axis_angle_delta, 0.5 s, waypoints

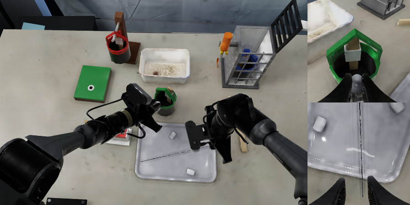R 241 -134 103, -2 7 -100, 96 26 0, 25. L 362 38 93, 62 -59 -52, -69 -72 0, 12. Camera -3 4 850, 44 5 -90, 5 -100 -3

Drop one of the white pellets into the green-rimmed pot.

right position: 0.1 0.0 0.0; rotation: -0.14 0.80 0.59 0.1; gripper: 2.6
left position: 2.1 -1.5 -0.2; rotation: -0.67 -0.73 -0.11 1.6; gripper: 2.6
